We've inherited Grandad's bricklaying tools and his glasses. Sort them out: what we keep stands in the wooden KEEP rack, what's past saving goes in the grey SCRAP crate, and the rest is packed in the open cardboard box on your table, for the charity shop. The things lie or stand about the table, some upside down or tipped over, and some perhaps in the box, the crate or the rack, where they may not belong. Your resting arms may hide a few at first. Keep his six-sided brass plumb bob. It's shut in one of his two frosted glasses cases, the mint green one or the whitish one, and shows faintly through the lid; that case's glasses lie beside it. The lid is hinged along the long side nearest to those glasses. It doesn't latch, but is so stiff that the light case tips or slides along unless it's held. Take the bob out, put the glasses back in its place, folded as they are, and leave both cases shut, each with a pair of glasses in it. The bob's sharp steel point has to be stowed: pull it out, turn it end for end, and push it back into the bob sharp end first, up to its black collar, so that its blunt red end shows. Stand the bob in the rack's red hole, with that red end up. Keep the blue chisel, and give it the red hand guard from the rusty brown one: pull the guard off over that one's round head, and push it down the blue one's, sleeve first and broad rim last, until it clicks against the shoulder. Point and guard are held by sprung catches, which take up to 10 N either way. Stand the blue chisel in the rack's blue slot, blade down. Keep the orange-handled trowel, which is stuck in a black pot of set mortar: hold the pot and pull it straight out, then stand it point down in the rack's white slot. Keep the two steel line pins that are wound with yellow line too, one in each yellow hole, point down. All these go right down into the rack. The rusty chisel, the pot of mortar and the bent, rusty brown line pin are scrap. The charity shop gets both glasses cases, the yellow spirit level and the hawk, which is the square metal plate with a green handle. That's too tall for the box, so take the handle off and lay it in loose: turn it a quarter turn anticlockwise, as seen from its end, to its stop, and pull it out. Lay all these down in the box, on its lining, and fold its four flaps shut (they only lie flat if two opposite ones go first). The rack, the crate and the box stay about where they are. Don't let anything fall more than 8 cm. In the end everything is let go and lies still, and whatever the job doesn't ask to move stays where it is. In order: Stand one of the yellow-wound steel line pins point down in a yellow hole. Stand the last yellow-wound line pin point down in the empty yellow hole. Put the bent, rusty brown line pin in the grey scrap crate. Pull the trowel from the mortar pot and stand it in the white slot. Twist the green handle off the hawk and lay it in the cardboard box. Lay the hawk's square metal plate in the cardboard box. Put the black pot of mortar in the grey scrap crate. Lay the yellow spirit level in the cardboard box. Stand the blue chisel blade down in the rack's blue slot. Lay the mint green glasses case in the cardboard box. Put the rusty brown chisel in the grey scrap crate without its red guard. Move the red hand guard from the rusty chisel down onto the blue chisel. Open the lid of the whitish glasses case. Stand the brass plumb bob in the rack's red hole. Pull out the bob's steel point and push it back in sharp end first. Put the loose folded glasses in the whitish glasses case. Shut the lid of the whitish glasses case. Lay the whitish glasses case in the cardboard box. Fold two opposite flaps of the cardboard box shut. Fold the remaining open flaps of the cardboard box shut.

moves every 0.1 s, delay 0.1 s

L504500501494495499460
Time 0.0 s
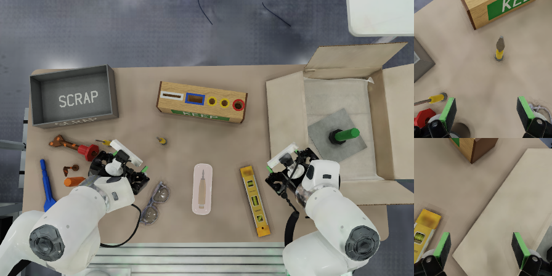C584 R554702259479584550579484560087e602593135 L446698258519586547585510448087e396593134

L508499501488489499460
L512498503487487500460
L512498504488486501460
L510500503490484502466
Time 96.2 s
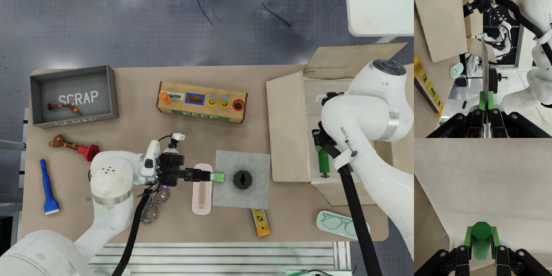C584 R593719266492590457599510503028e596610186 L512685244599499489499400501006e412601174

R500500500500500500509
hold
hold
hold
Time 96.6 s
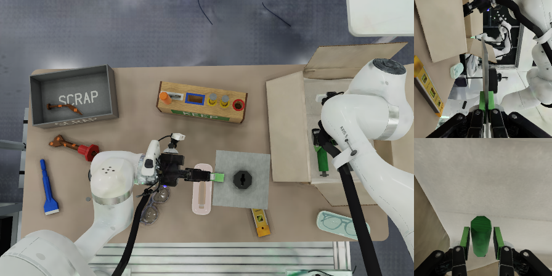C584 R593720266492590457599510503037e596610186 L512685244599499489499400501006e412601174

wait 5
R500480500
R500460500
R493453497501496501531
R487464494502491501531
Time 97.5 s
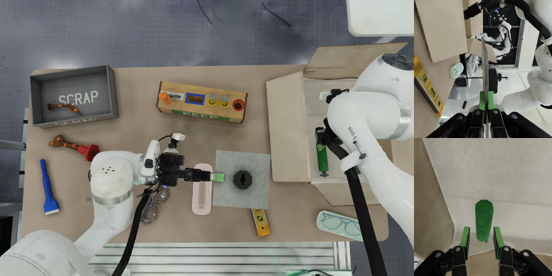C584 R592709266491590458599511504038e596608183 L512685244599499489499400501006e412601174

R478479492504485501528
R474480490505483502519
R473480489506483503509
R474481490505482503500
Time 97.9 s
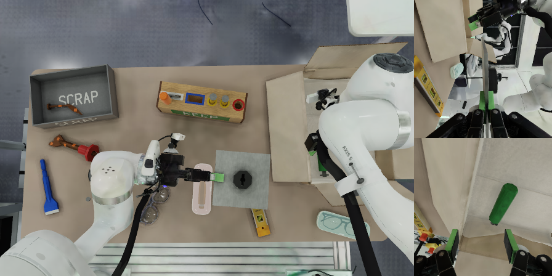C584 R581697262497593463595514529068e595602174 L512685244599499489499400501006e412601174

R474482491505482503500
R473481491506483502500
R473481490506483503500
R472482490506482503500
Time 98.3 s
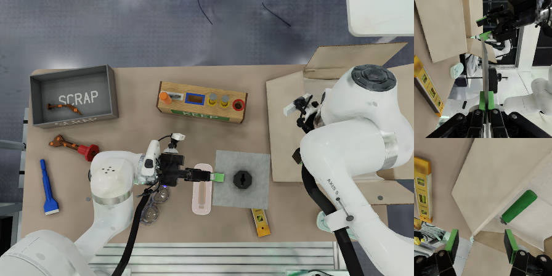C584 R568688258501596471582515555067e595599165 L512685244599499489499400501006e412601174

R473484491505483502500
R473485491506483502500
R484491494503490502500
R484491494503490502500
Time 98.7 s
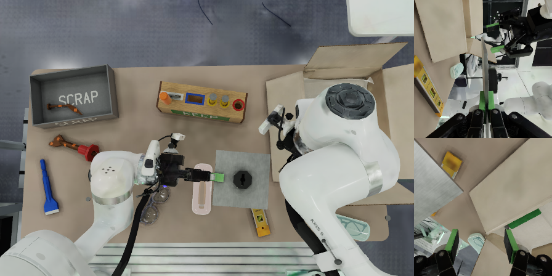C584 R558682254503598478568514572067e595596159 L512685244599499489499400501006e412601174

R479490494504486502500
R479490494504490501500
R482491492504490501500
R479492495504485503500
